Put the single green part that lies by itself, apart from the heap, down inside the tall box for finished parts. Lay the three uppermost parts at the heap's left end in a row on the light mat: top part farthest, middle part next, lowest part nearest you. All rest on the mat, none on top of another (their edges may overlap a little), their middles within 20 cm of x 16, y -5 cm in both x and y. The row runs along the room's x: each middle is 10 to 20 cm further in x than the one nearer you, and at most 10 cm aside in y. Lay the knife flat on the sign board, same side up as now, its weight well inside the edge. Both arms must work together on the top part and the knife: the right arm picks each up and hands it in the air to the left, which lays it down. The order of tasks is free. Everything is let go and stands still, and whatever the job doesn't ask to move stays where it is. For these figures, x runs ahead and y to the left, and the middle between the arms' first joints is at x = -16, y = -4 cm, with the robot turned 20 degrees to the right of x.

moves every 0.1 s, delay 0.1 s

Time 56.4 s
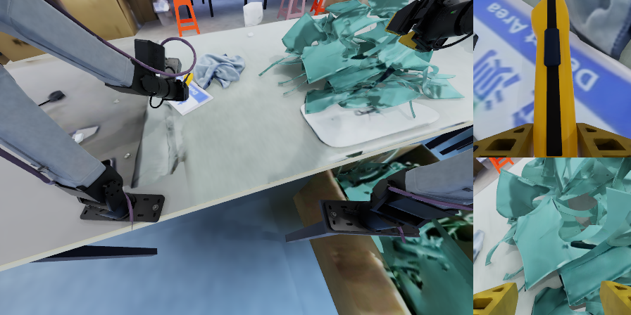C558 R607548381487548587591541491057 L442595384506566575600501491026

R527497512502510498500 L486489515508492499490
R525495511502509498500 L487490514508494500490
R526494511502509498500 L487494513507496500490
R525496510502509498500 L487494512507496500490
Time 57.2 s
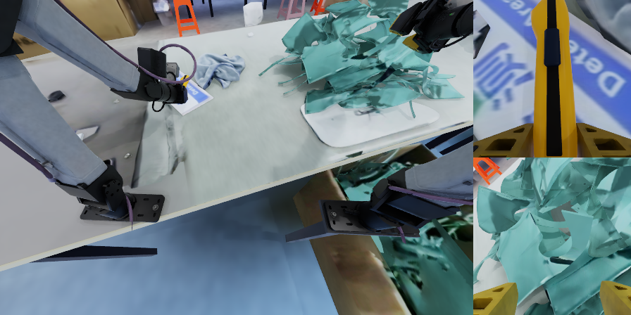C558 R613551385493549587589543483057 L439599386503564577600500496026

R519496507502507497500 L492490511506498500490
R517495506502506497500 L493488510506498501490
R516495505501505497500 L494486510506499501490
R515495504501505497500 L494486510506499500490
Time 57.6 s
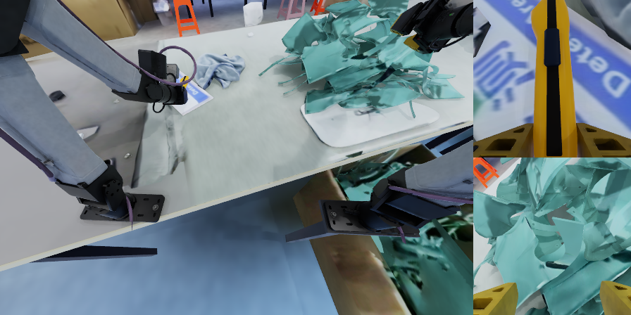C558 R614551386494549587588543482057 L439600386503564577600500496026

R515495504501505497500 L494486510506499500490
R515496503501505497500 L495487509506499500490
R513496503501504498500 L497489507505499501490
R508498502501503498500 L499491505503500501490
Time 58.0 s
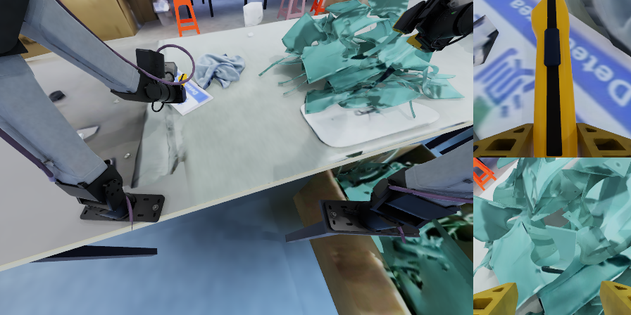C558 R617550386498548588588542479057 L437598388502561579600500498026

R504498502 L499494503
R501499501 L499495502
L499495502
L499495503
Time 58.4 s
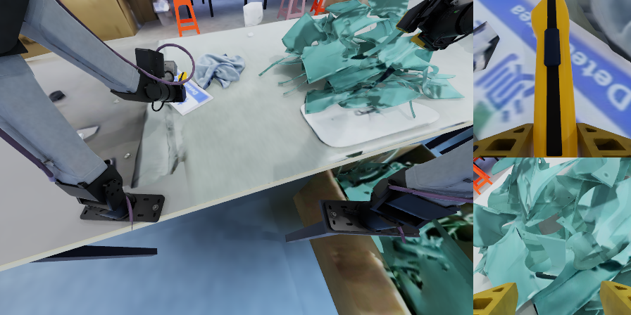C558 R618550387500548588589541478057 L437598388502561579600501497026

L499495502
L499496502
L499497501
L500498500
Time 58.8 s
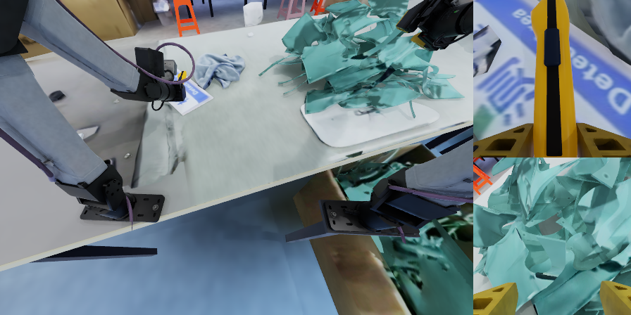C558 R619549387500548588589541478057 L437597389501560580600501498026

hold
hold
hold
hold
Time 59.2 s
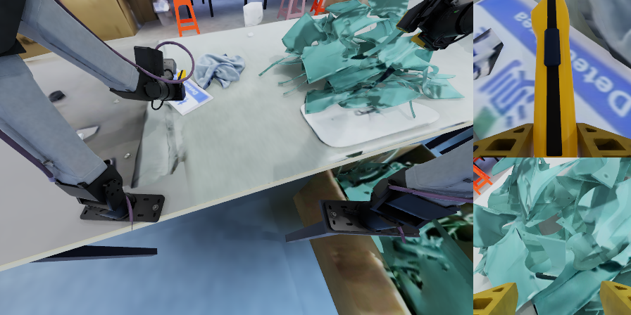C558 R619549387500548588589541478057 L437597389501560580600501498026

hold
hold
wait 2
R497505510 L501506500
R495510521500500501500 L501513500
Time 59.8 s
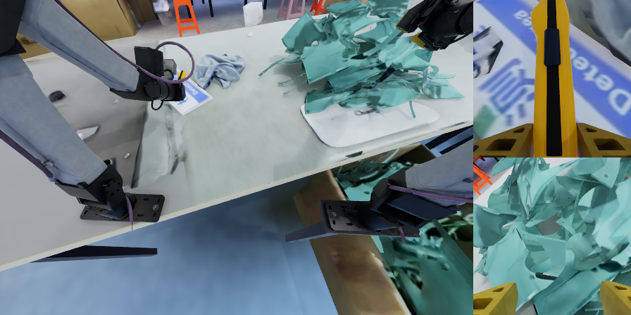C558 R619550387500548588589541478057 L437597389501560580600501498026

R496513529 L501516500
R495513532 L501520499
R498507525 L500522497
R500502520502502499500 L500521496
